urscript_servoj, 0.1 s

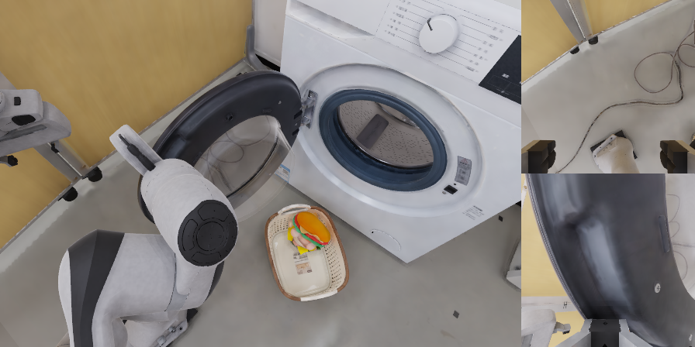R joints 17 -32 38 -119 51 140 82, 214 267 635, 20 78 -59, 6 -61 -79, 0. L joints 33 -47 22 -122 16 78 37, 87 544 568, 1 1 -100, 87 -49 1, 78. Camera 108 -63 1121, 39 31 -87, 62 -78 0
servoj([0.3051, -0.5510, 0.6641, -2.0830, 0.8884, 2.4412, 1.4294]) # right
rq_move(255) # right
servoj([0.5745, -0.8278, 0.3897, -2.1315, 0.2834, 1.3633, 0.6405]) # left
rq_move(0) # left

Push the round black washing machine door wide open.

servoj([0.2589, -0.4359, 0.7469, -1.9870, 0.8462, 2.4826, 1.4636]) # right
